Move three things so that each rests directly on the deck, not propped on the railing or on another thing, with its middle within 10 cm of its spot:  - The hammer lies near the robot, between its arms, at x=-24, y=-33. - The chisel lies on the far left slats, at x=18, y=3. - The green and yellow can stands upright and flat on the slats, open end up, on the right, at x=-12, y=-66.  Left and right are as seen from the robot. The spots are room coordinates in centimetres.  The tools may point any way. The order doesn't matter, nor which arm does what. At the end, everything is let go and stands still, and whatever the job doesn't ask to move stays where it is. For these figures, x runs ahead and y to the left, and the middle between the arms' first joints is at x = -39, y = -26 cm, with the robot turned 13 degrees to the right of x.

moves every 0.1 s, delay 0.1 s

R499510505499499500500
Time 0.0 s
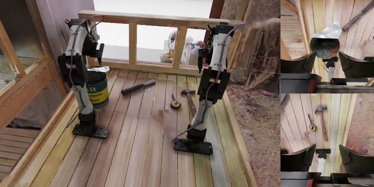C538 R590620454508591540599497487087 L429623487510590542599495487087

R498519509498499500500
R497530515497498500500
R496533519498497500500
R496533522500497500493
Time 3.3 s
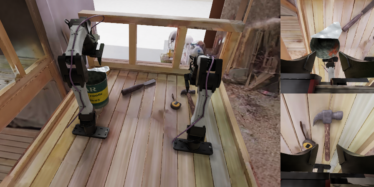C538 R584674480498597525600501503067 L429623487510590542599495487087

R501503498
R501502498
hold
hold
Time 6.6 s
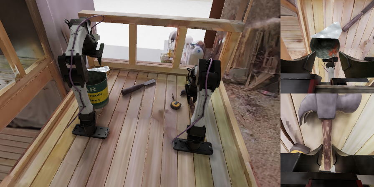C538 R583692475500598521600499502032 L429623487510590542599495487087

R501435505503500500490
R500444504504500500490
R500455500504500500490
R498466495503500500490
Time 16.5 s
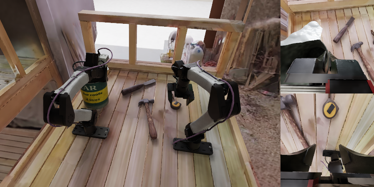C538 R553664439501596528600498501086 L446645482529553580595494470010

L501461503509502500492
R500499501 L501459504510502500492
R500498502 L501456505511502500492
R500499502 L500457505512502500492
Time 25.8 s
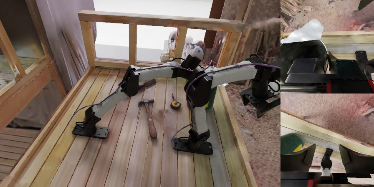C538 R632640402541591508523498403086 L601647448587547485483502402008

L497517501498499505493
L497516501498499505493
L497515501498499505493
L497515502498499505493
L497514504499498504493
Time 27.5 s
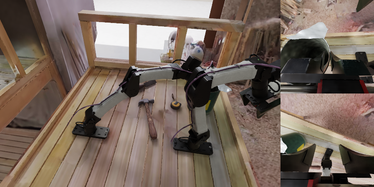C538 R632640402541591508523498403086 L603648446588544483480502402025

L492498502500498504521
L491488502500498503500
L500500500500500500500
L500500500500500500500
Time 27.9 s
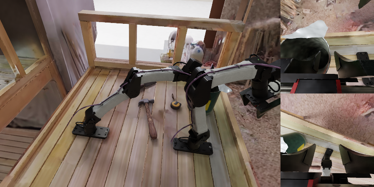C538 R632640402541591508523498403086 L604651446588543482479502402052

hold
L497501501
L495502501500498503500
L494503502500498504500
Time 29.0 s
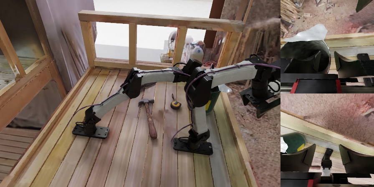C538 R632640402541591508523498403086 L605650446589540480477503403052

L493462502502498498500
L494451502503498495500
L492437501503498492500
L490430500504498490500
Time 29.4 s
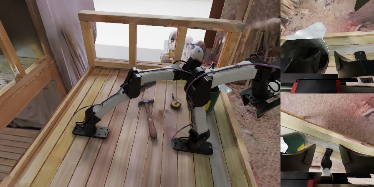C538 R632640402541591508523498403086 L604648445588543480477501403052

L481430498504497492500
L483428498504497490500
L486427499504497489500
L492429500505497487500
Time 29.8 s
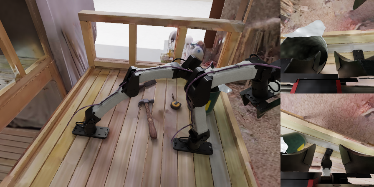C538 R632640402541591508523498403086 L601646445586546480478499402052

L485430497504496489500
L473430493503494493500
L475428493503495492500
L483425495503496489500
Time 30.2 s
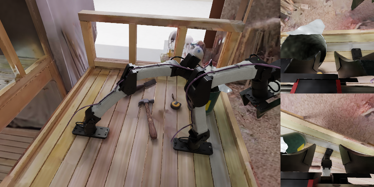C538 R632640402541591508523498403086 L596644444585549482480499402052

L478427494503494490500
L466438494501492496500
L455440493500490499500
L465437495501492495505
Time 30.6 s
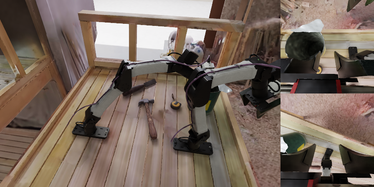C538 R632640402541591508523498403086 L590639442584552485484498401052

L463441501502492495505
L460451507501491496500
L454464514500490500500
L453467521500489500500
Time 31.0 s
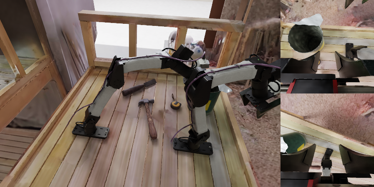C538 R632640402541591508523498403086 L580635441582556488489496401056

L456468529501488499500
L456472534501488499500
L459475535501488500500
L460477533501489500500
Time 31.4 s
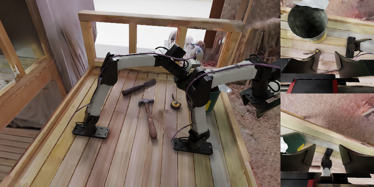C538 R632640402541591508523498403086 L568639448577564493498493400056

L461477532501489500505
L460479531501489501505
L461478531502490500500
L461479531502490501500
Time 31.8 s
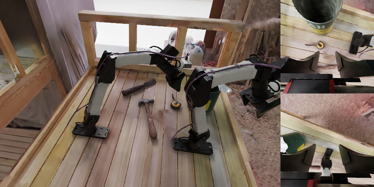C538 R632640402541591508523498403086 L558645457571571498508489401061

L460480530503490501500
L461481530503491501500
L460482530504491502500
L461482531504492502500
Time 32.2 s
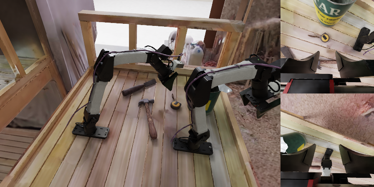C538 R632640402541591508523498403086 L547651466564577501518486403061

L461483531504492503505
L461485531504492503505
L461487530504492504500
L461490530504493505500
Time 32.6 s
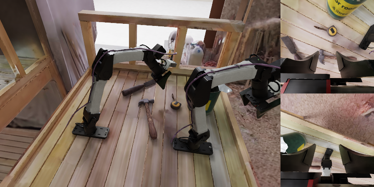C538 R632640402541591508523498403086 L537656476558582504528485405065

L461492530504493506500
L461496530504493506500
L461500530503493507500
L461504530502493508500
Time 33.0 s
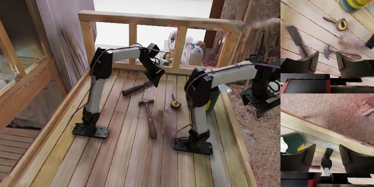C538 R632640402541591508523498403086 L526659485551586508537487408065

L461507531502493509505
L461509531501493510505
L462508531501493510500
L462505532502493509500
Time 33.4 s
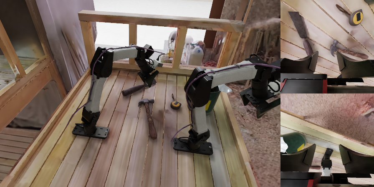C538 R632640402541591508523498403086 L515666493542591508545487412069

L464501533503493509500
L465497535504494508500
L476490527505496505500
L477490524504497505500
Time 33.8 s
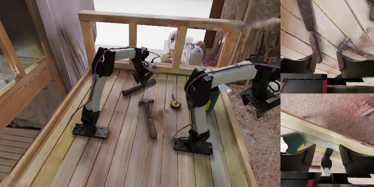C538 R632640402541591508523498403086 L504674502532594508553490416069

L478490522504497505500
L479491523504497505500
L480490520504497504500
L482488518504497504505
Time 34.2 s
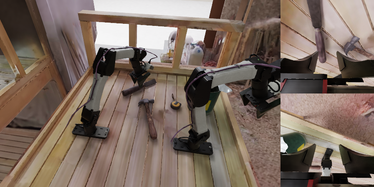C538 R632640402541591508523498403086 L499677506527596508556491418069

L485486516504498503505
L487485516505498503500
L486486515504498503500
L486486514504498503500
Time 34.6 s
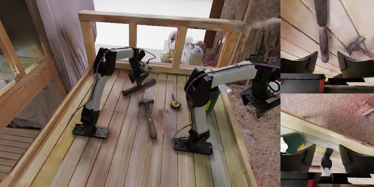C538 R632640402541591508523498403086 L496679509524597508559492419074

L487486515504498503500
L487486514504499503500
L488485514504499502500
L490483511504499501500
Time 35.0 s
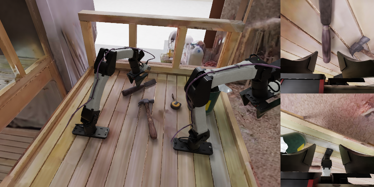C538 R632640402541591508523498403086 L494681511522597508560493420074

L491482510505499501500
L493481509505500501500
L494481509505500501500
L494481508505500501500
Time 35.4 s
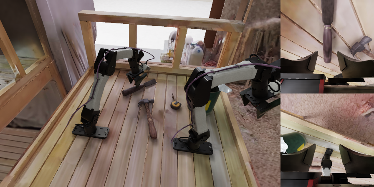C538 R632640402541591508523498403086 L493681511521597508560493421074

L494481508505500500500
L495483507504500500500
L495486505503500500500
L498488503
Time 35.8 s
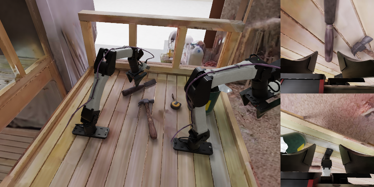C538 R632640402541591508523498403086 L492679513520597509560495420074

L500492501
L501493499
L501493500
L501494500
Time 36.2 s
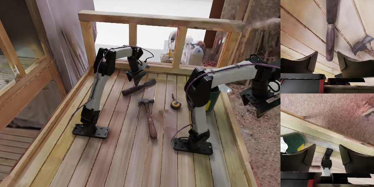C538 R632640402541591508523498403086 L491678513520598510560496420074

L501494500
L501495500
L501498500
hold
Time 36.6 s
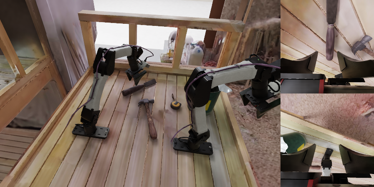C538 R632640402541591508523498403086 L492676514521597511560497420074

L501502500
L501502500
L500502500
L500502500
L500502500
L500502500
L500502500
L500502500
L505513499500500499500
L509523498
L511534497501500498495
L513537500502500497495
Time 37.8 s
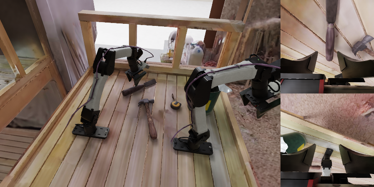C538 R632640402541591508523498403086 L491679513520597510560496420073

L514534502503500497494
L514529504503499497500
L512526504502499497500
L509527502
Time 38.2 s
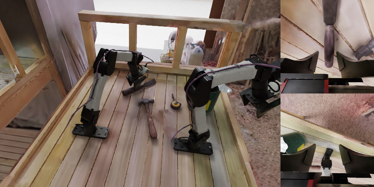C538 R632640402541591508523498403086 L492687512521597512560497420067

L508523500500499499495
L507520499499499499495
L506518498
L506518497
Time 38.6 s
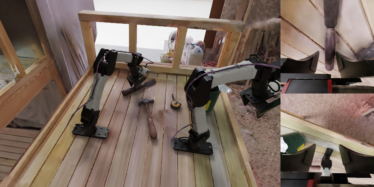C538 R632640402541591508523498403086 L493688514522596514560498420063

L505518496
L505518495497499500500
L504517495497499500460
L503514496497499500460
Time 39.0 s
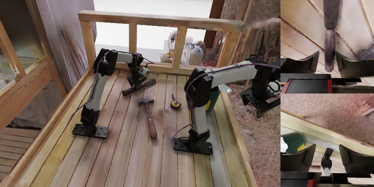C538 R632640402541591508523498403086 L494690513523596514560497420055

L502508498499499500460
L500506500499499500461
L500506500499499500461
L500505500499499500461
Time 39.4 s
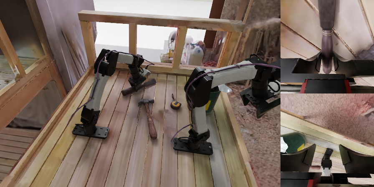C538 R632640402541591508523498403086 L494691513523596513560497420040

L500498500
L500491500
L500481500
L500470500
L500458501
L500448502
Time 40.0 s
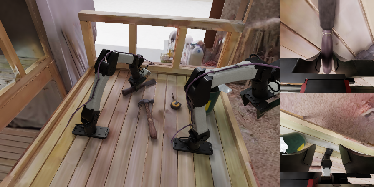C538 R632640402541591508523498403086 L495690513522597512561496421040

L500454501
L498465499
L496475496
L497477496
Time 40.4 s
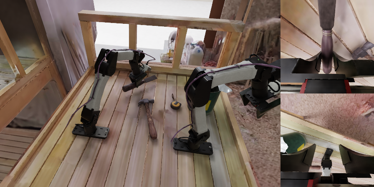C538 R632640402541591508523498403086 L495684514522597512561496421040

L498477498
L499477500
L500478501503501499490
L500480502503501499490
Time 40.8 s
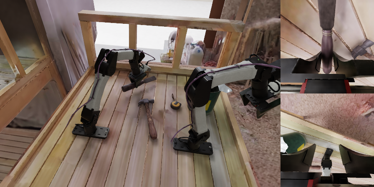C538 R632640402541591508523498403086 L495683513521597511561495421040

L500484501503500499490
L500487501
L500489501
L500492502
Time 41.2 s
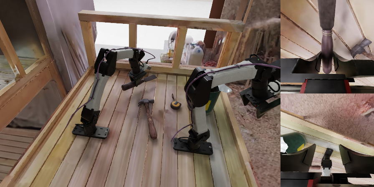C538 R632640402541591508523498403086 L495680513522597511561496421040

L500495502
hold
hold
hold
